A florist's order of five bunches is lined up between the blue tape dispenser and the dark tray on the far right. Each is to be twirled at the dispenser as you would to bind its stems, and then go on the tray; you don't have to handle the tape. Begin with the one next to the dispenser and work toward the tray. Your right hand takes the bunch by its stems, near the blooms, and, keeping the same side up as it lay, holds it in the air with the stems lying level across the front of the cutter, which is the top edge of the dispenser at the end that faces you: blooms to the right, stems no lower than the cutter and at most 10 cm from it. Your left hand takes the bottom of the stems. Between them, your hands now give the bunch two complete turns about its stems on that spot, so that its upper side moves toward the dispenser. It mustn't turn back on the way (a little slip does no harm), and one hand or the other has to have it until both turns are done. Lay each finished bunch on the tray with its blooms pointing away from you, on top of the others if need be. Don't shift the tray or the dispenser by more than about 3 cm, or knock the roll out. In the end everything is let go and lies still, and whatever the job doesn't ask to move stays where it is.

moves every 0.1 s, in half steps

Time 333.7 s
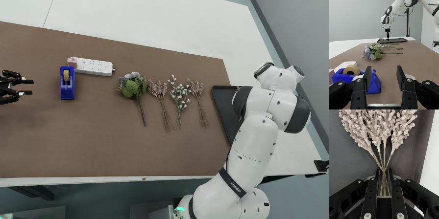C555 R694710405495600499598505519020e614603329 L420680366598500519519508402046e382584289

R496496498
R496496498
R496496498
R496498496
R496498496
R496500496
R496500496
R496500496
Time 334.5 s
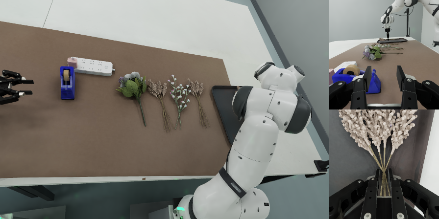C555 R694709405495600499598506519021e614603329 L420680366598500519519508402046e382584289

R498500496
hold
hold
R498500498500502500517
R498500498500502498517
R498498498500500498517
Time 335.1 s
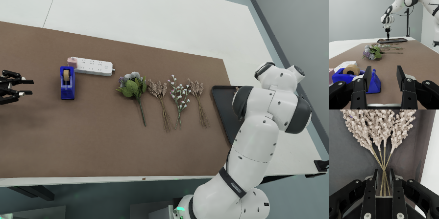C555 R693709405494600499598506519032e614602328 L420681366598500519519507402046e382584289

R500498500500500498510
R502478500
R504456500
R502414498
R498376494
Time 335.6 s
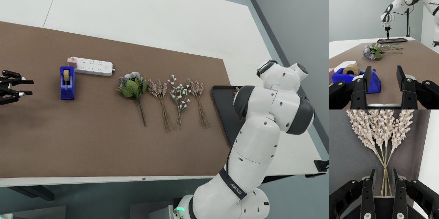C555 R693705405494600500598506519037e614601327 L420681366598500519519507402046e382584289

R471350488
R443338485
R397372478
R361408470
R334456461
